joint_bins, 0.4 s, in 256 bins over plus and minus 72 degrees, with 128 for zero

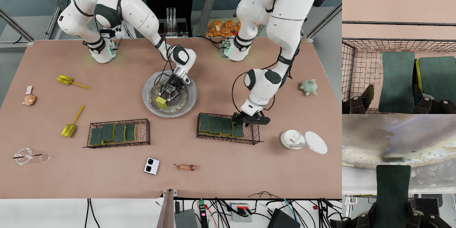R joints 65 51 7 -87 -70 91 -39, 431 -39 90, 77 -53 -35, 57 82 -1, 50. L joints -21 19 10 -134 -11 174 4, 600 435 86, 34 -4 -94, -10 -99 1, 68. Camera 829 25 931, -34 -1 -94, 0 100 -1

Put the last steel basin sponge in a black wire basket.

114 124 129 153 164 116 122 29 122 115 136 128 139 115 120 194
